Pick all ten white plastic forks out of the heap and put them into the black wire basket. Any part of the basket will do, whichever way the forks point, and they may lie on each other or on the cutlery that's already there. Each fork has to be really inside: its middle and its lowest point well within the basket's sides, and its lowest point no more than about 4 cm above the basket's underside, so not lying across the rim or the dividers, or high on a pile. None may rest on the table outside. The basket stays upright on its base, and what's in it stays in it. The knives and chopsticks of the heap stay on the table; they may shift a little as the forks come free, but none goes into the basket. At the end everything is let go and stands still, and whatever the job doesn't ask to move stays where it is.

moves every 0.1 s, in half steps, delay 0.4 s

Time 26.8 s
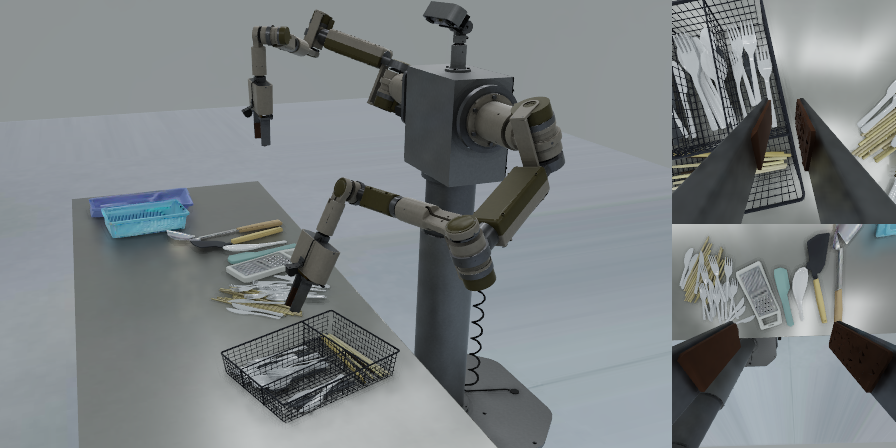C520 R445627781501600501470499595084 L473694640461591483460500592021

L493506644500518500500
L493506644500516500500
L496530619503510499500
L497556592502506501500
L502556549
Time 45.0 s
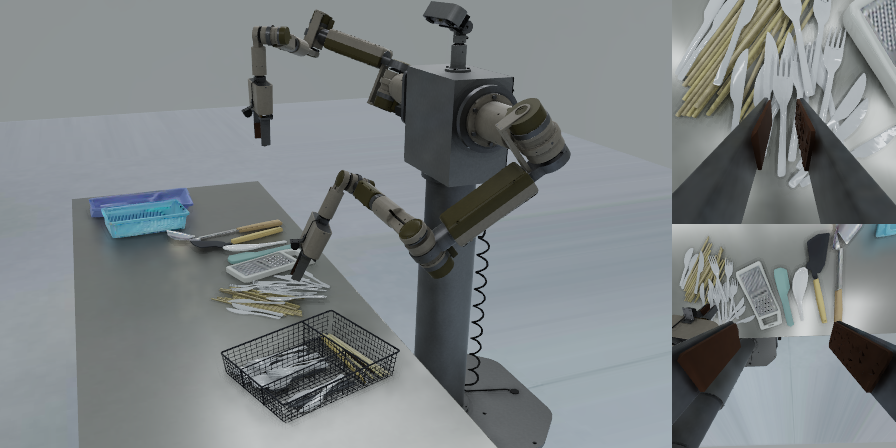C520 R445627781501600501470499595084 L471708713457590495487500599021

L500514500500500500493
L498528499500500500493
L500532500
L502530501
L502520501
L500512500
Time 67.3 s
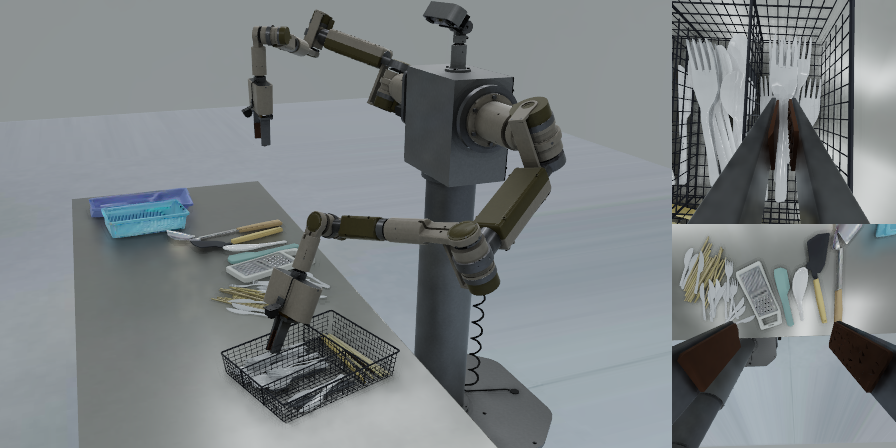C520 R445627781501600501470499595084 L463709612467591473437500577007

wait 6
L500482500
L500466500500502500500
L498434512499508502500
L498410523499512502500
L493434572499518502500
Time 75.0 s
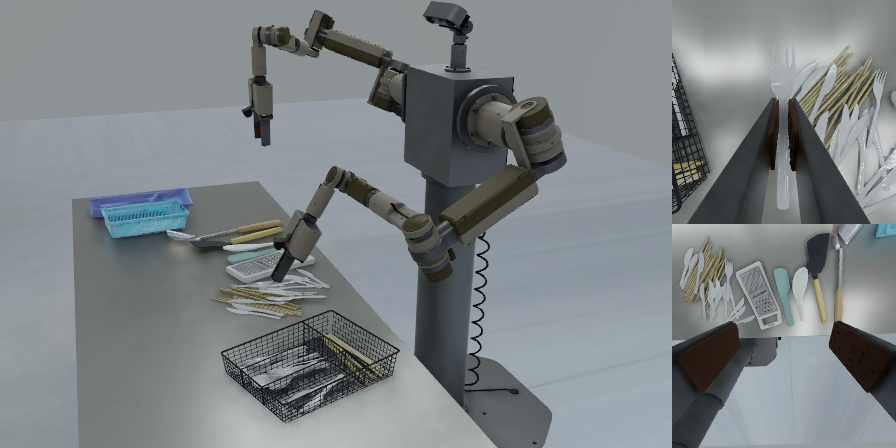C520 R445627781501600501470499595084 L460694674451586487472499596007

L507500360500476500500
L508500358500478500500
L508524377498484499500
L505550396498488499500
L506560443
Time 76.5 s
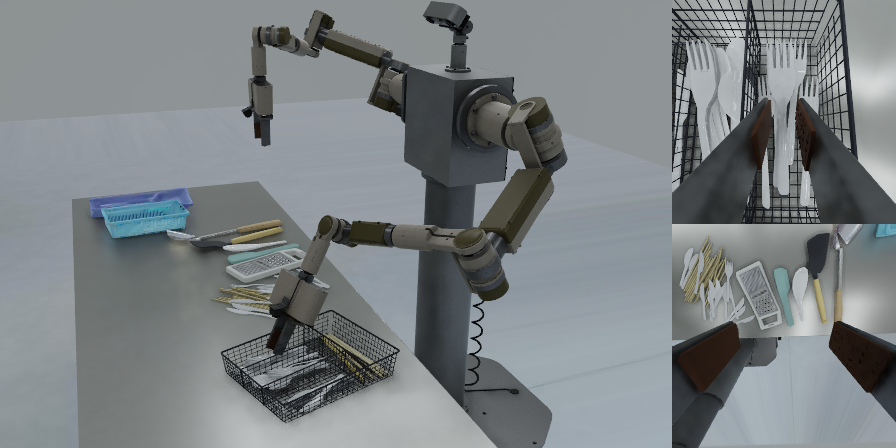C520 R445627781501600501470499595084 L464709613460587470439500580021

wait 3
L500482500
L500466500500502500500
L496438511499506502500
L494414523501510503500
L483438571501516503500
L473470611501518504500
L471490634501522504500
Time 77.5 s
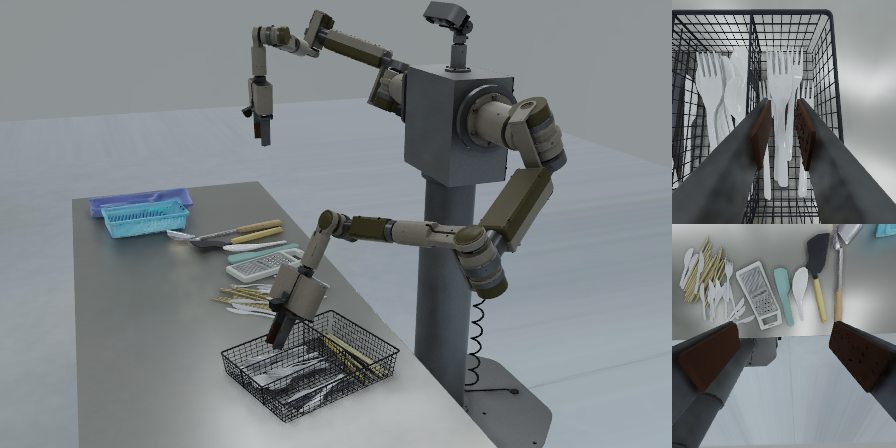C520 R445627781501600501470499595084 L463704614459586471441500581021

L473502637501524504500
L474504639503524503500
L475504635501524503500
L473504635501526504500
L474504637502526505500
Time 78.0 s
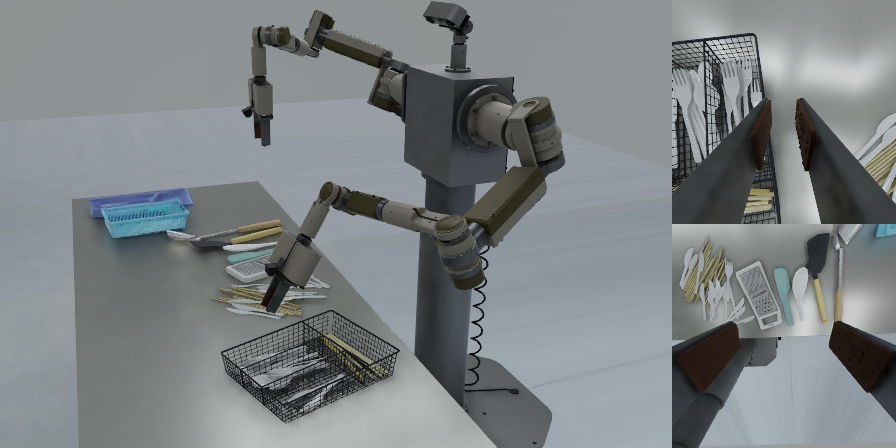C520 R445627781501600501470499595084 L458693638453585478455498589021

L475504635501524503500
L475504635501524503500
L475504635503522503500
L475504635501520503500
L475506635501518503500
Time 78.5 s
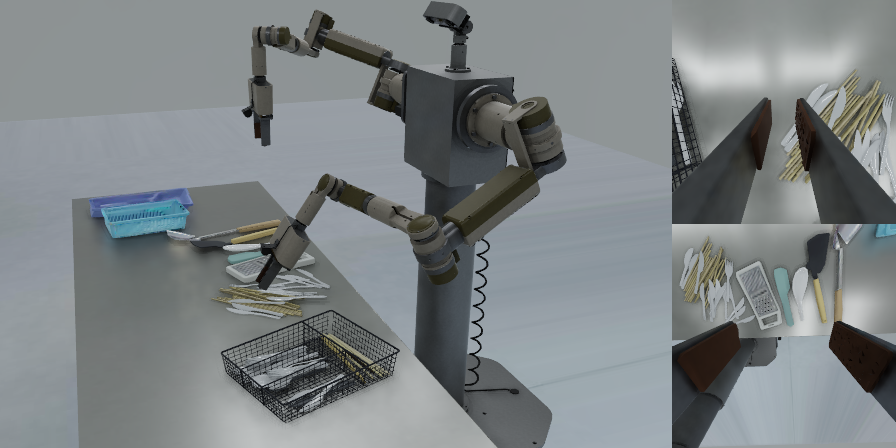C520 R445627781501600501470499595084 L451694673446584490476496597021

L477508636501516503500
L482538604499510502500
L492566571
L498558535
L503544510
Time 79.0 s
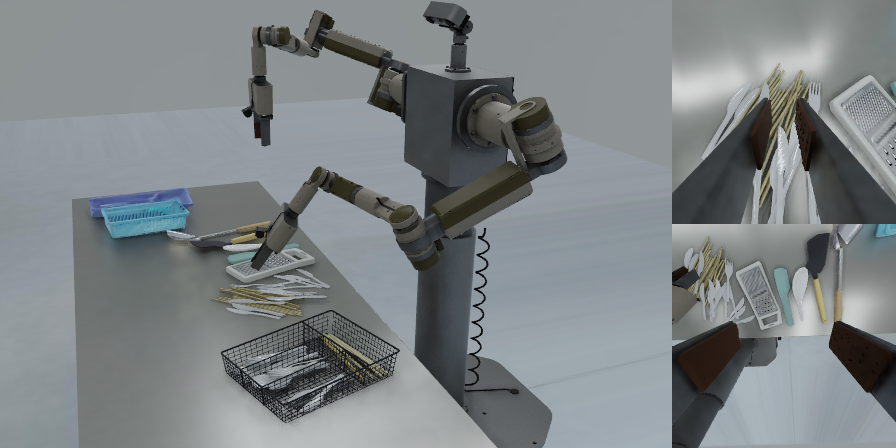C520 R445627781501600501470499595084 L443696708443582502496495600021

L501526503
L502514501
L502506501
hold
hold
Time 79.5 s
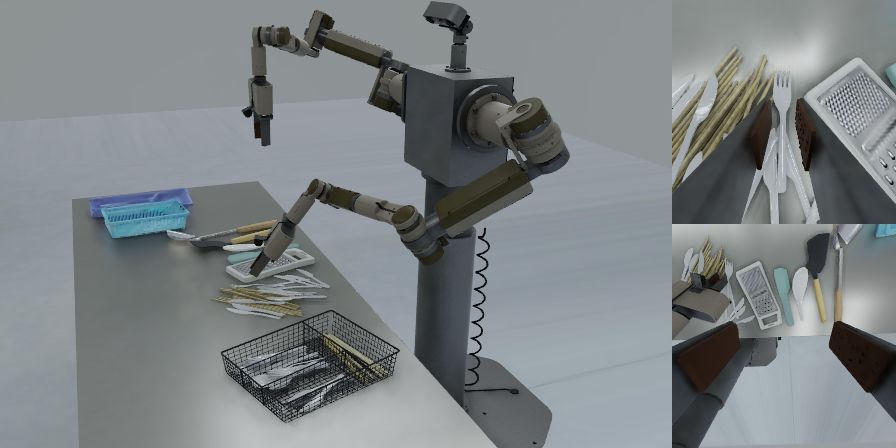C520 R445627781501600501470499595084 L441708721443582503499495600021

hold
L500512500502500501493
L499526502502500501493
L502528501
L501526498
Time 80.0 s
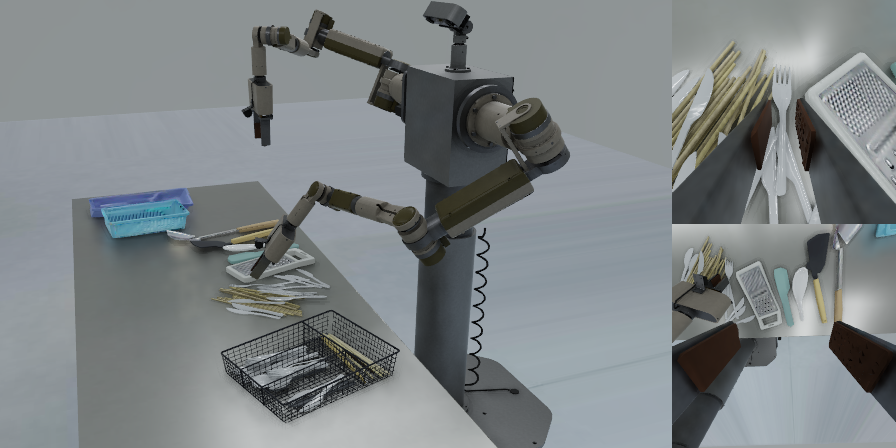C520 R445627781501600501470499595084 L441710721443582503499495600021

L500518500
L503512499
L502506501
hold
hold
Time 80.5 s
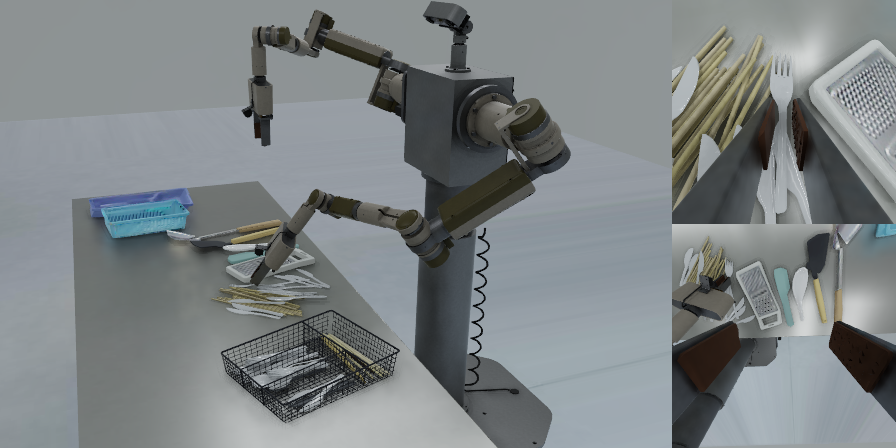C520 R445627781501600501470499595084 L441715721442582504499494600015

hold
L500500500500500500495
L500500500500500500495
L500500500500500500495
L500500500500500500495
L500500500500500500495
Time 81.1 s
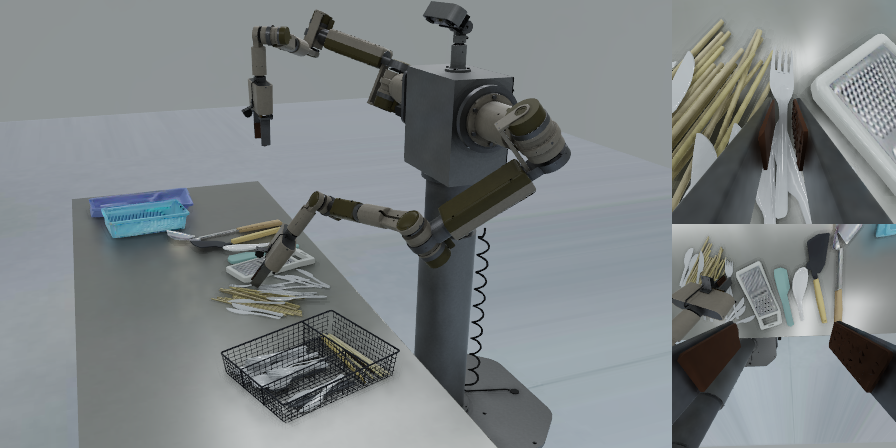C520 R445627781501600501470499595084 L441716721442582504499494600013

L500500500500500500495
L500500500500500500495
L500490500500500500508
L500480500
L498462499
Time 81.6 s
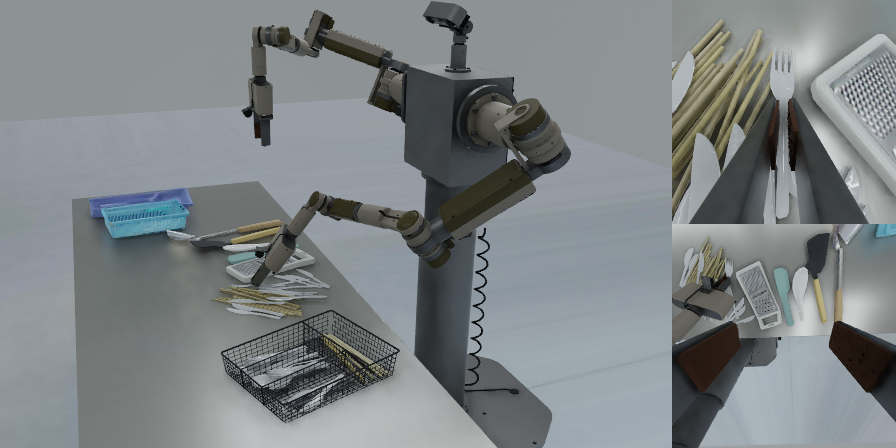C520 R445627781501600501470499595084 L441716721442582504499494600007

L498448499
L498452499
L498460499
L498478499
L498494499
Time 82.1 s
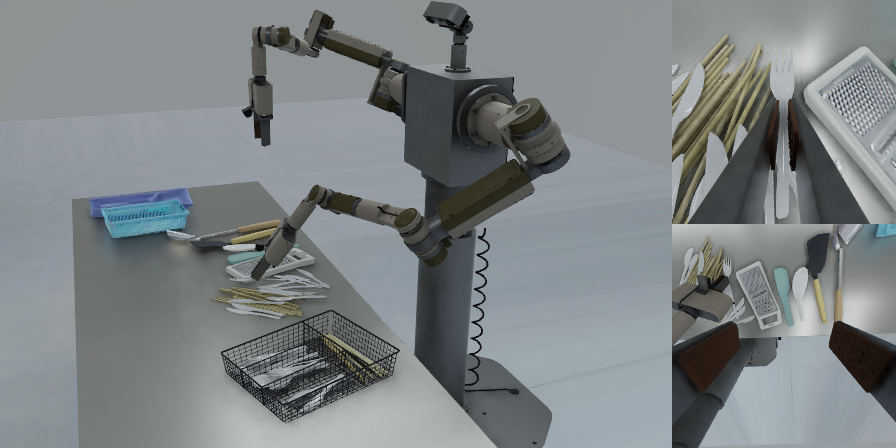C520 R445627781501600501470499595084 L441710722442582504499494600007

hold
hold
L503488484
L507476469500496500500
L510460436500490500500
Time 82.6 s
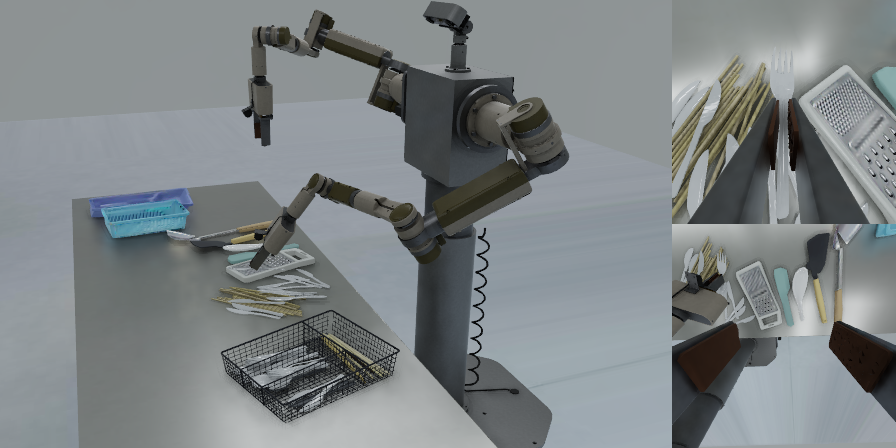C520 R445627781501600501470499595084 L441704722442581504499494600007

L516448412498488499500
L517460387497484501500
L522476374499480502500
L522492366500476500500
L522500366500476500500
L524502366500474500500
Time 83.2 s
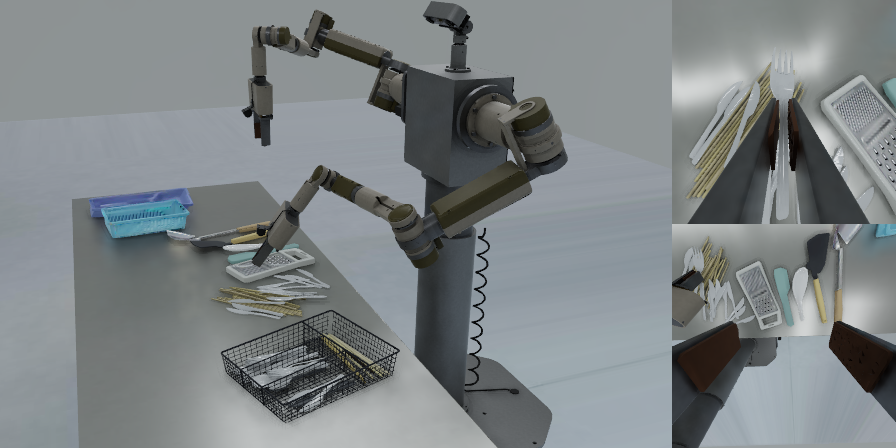C520 R445627781501600501470499595084 L445695707442582500492494599007

L527502365500472500500
L524500366500474500500
L525500365498474499500
L527500365498476499500
L525500369500478500500
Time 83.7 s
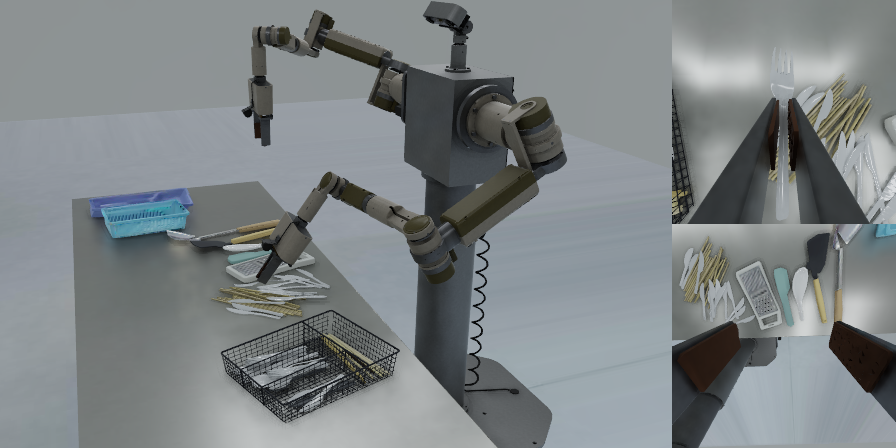C520 R445627781501600501470499595084 L452693672444582487469494595007

L525500365500478500500
L526500363500480500500
L523522383500486500500
L521546399498490499500
L514556441
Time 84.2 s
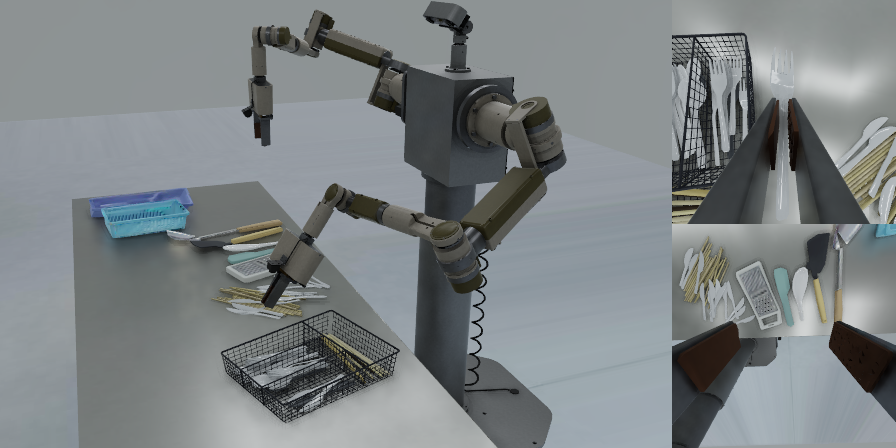C520 R445627781501600501470499595084 L458693636449582474448495585007

L506554483
L503540499
L502528501
L500514500500500500514
L500502500500500500514
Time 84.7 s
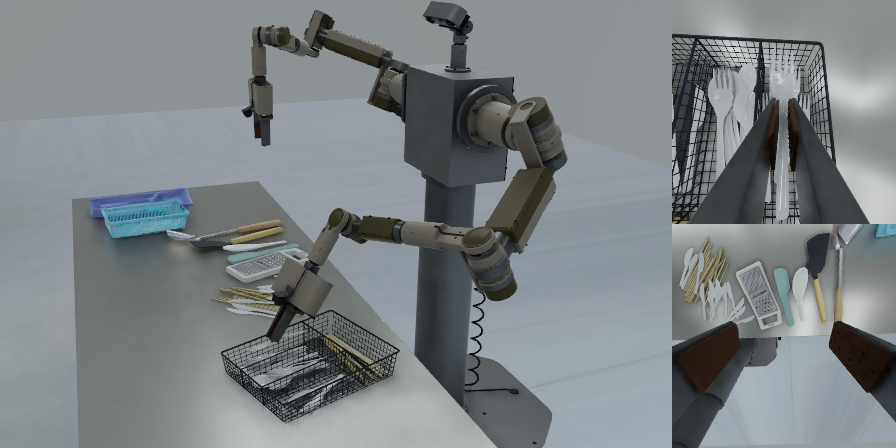C520 R445627781501600501470499595084 L463702613451582468440495580007

hold
hold
hold
hold
hold
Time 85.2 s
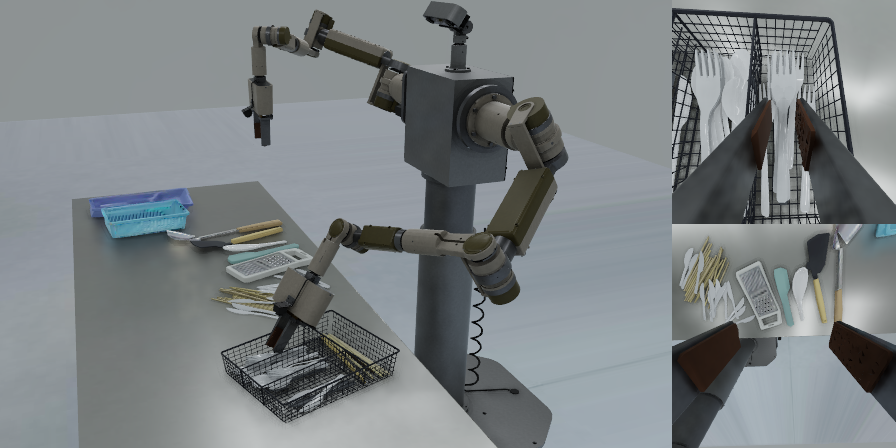C520 R445627781501600501470499595084 L463707613452582469440495580021

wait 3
L500488500
L500476500
L501452498
L501432498
L507408492500500500520
L514394484499500502520
L518406479499500502536
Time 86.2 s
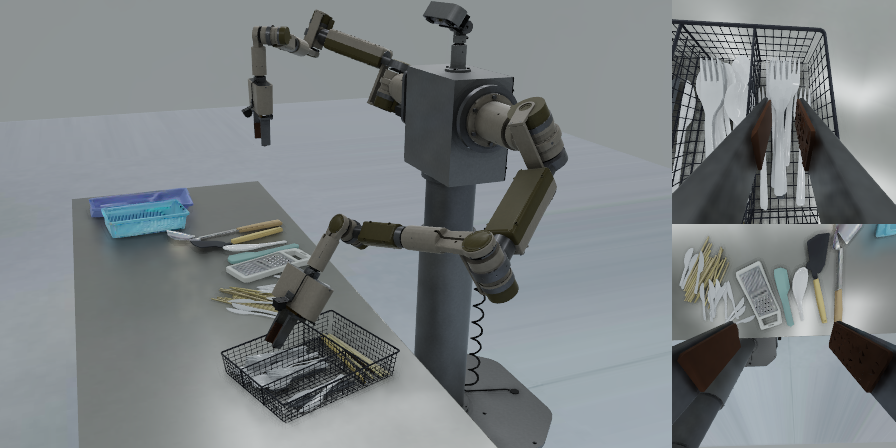C520 R445627781501600501470499595084 L463703613451582469440494580021

L521420478500502500532
L517444483500500500522
L508466488499500502511
L504484495
L501496496
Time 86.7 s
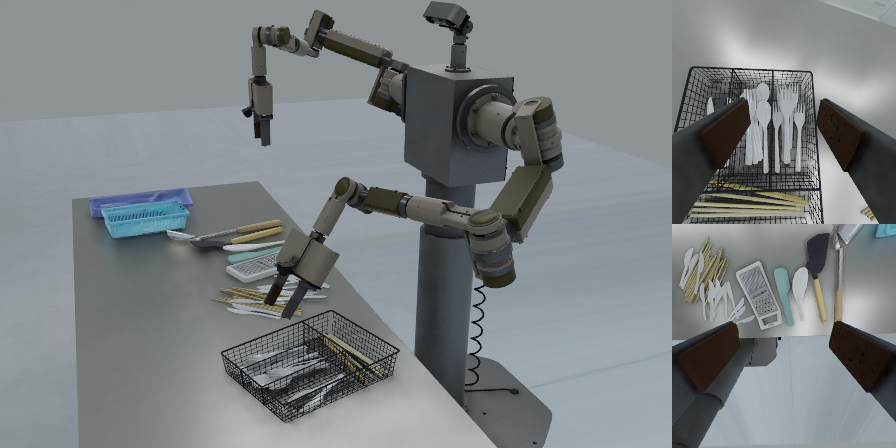C520 R445627781501600501470499595084 L467680610451582469440494580067

hold
hold
hold
hold
hold
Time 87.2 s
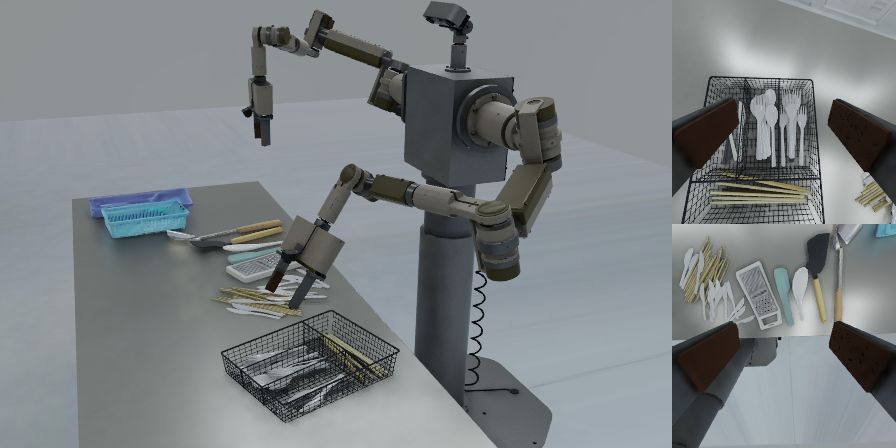C520 R445627781501600501470499595084 L469673608451581469440494580084

hold
hold
hold
hold
hold
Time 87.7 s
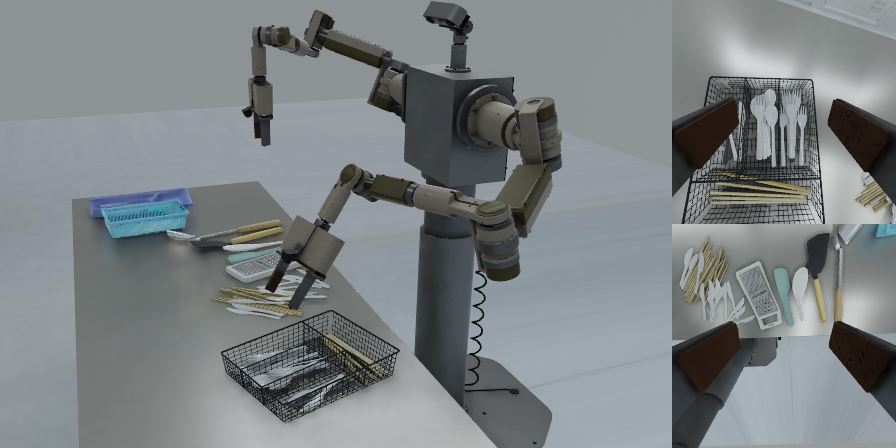C520 R445627781501600501470499595084 L469673608451581469440494580084

hold
hold
hold
hold
hold
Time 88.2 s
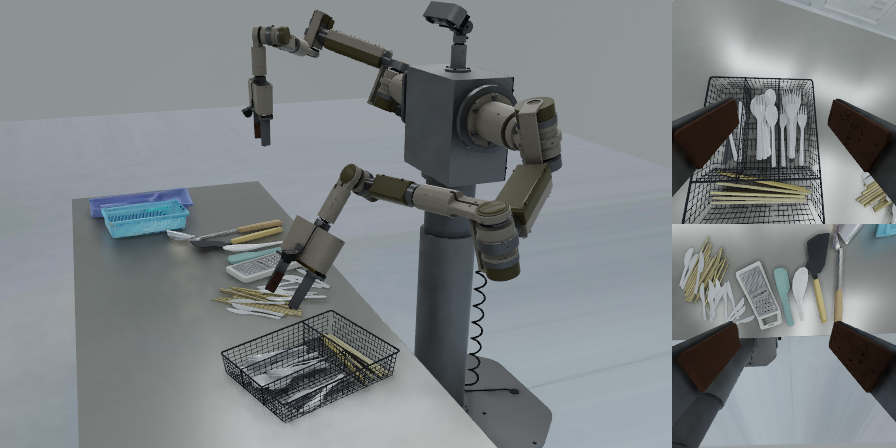C520 R445627781501600501470499595084 L469673608451581469440494580084

done
